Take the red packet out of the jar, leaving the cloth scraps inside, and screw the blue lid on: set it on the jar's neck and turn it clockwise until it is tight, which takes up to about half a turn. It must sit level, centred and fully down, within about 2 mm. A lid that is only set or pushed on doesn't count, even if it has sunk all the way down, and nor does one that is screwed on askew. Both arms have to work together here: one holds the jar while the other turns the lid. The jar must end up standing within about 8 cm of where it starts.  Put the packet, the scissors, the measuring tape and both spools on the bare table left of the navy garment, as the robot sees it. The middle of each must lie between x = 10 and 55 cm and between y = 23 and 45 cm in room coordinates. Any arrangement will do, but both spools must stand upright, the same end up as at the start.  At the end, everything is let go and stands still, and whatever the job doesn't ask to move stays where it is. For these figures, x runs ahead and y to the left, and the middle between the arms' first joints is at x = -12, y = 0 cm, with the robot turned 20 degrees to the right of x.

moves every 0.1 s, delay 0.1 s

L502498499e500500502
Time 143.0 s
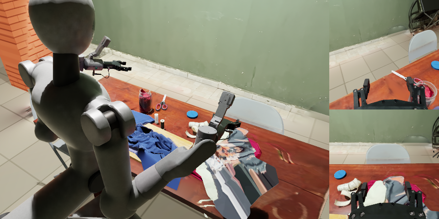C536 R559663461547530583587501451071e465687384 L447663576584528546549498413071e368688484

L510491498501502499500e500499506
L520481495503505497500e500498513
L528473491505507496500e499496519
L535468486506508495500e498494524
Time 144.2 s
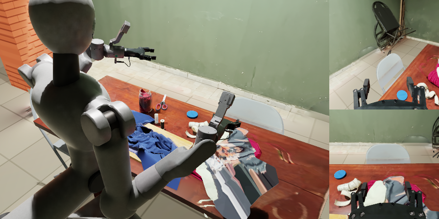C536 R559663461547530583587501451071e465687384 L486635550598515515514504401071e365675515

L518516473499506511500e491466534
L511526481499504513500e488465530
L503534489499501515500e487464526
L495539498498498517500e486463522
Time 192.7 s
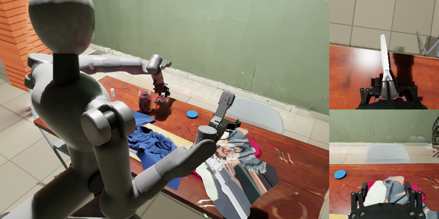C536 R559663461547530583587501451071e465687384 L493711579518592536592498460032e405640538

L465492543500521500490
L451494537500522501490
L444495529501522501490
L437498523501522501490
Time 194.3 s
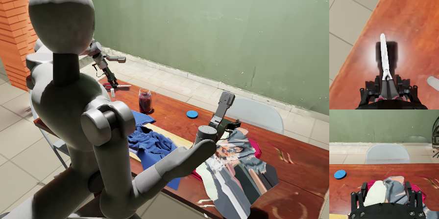C536 R559663461547530583587501451071e465687384 L420718613541591499500499400033e368627545

L499506498
L499503499499500500514
L499502499499500500512
L500502499500500500510
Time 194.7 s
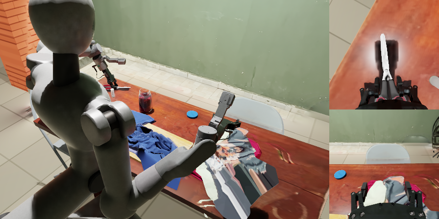C536 R559663461547530583587501451071e465687384 L420720612540592498500499400037e369629545

hold
hold
hold
hold
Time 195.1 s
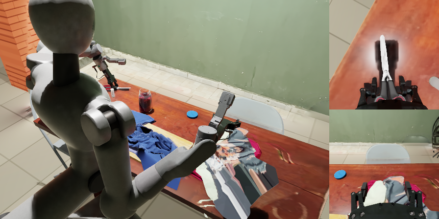C536 R559663461547530583587501451071e465687384 L420720612540592498499499400043e369629545

L499496500
L499492500
L500486501
L500484500
L501485500
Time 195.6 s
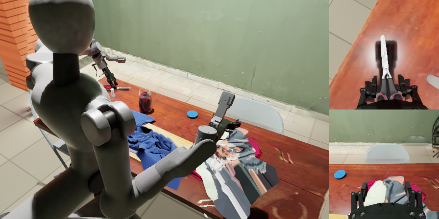C536 R559663461547530583587501451071e465687384 L419716612540592499500498400043e367627545

L501488500
L501494500
hold
hold
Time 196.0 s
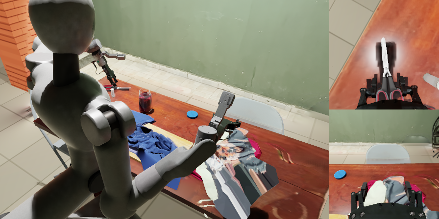C536 R559663461547530583587501451071e465687384 L420712612540591499500499400043e366625545

hold
R499500503e501500501
R498499512502498501500e504500503
R494497525504494502500e509500506
R491495538505492502500e513500510
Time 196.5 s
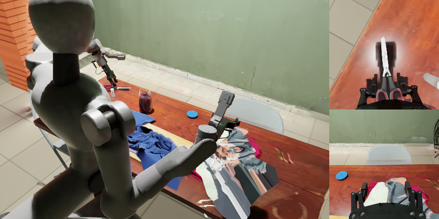C536 R558663464545529585588503453071e466687385 L420713612540592499500499400043e366625545

R487493549505490502500e517499513
R482493558506488503500e520498515
R477492564506486504500e523497517
R470493569505485504500e526495519
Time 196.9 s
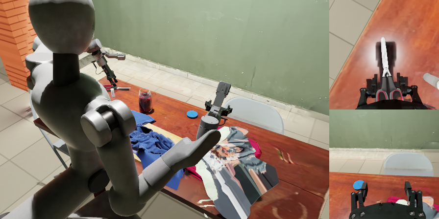C536 R552660485530523592594510467071e473686390 L420713612540592499500499400043e366625545

R464494573503484504500e528493520
R458497574501483504500e530491522
R454501571499484504500e530488523
R452507567497484504500e530486523
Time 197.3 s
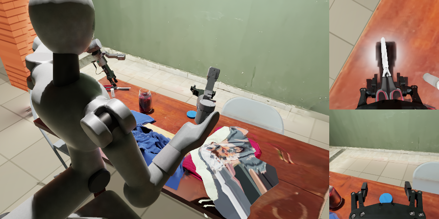C536 R537659514507521598598518489071e484683398 L420713612540592499500499400043e366625545

R451514561494485503500e531483522
R454522554492487501500e530481522
R458530546489489500500e529479521
R466538537487491499500e528476520
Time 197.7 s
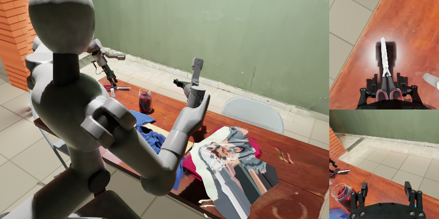C536 R517666538487529595597522506071e495676407 L420713612540592499500499400043e366625545

R476543529485494496500e528475519
R488547520484497495500e525474517
R499548512484499494500e523473515
R513548504484501493500e521473513
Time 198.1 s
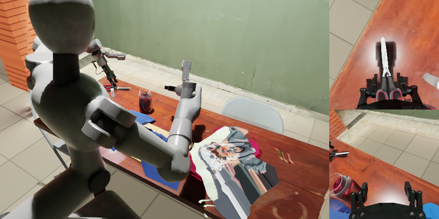C536 R508684549482549585597521509071e506667414 L420713612540592499500499400043e366625545

R523545498485503492500e519474511
R531540494486505491500e517475509
R536535490488506491500e515477507
R539528488489506491500e512479506
